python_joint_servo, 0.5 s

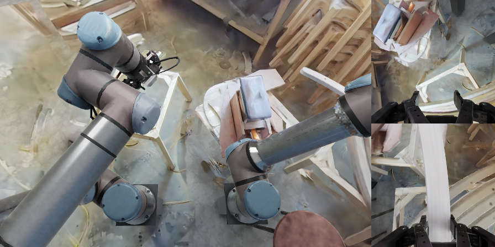R joints 13 -53 72 -103 -87 67, 298 -870 210, 2 12 -99, 60 -80 -9, 45. L joints 58 -118 118 -109 -88 -75, 393 143 440, 31 -15 -94, -64 69 -32, 67. Camera -34 14 1018, 41 1 -91, -1 -100 -1
right.servo_j([0.229, -0.918, 1.256, -1.795, -1.520, 1.168])
right.gripper.move(0.045)
left.servo_j([1.004, -2.058, 2.059, -1.911, -1.541, -1.317])
left.gripper.move(0.067)

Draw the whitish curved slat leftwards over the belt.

right.servo_j([0.490, -0.961, 1.266, -1.821, -1.498, 0.877])
right.gripper.move(0.005)
left.servo_j([0.798, -1.827, 2.138, -2.243, -1.633, -2.272])
left.gripper.move(0.068)
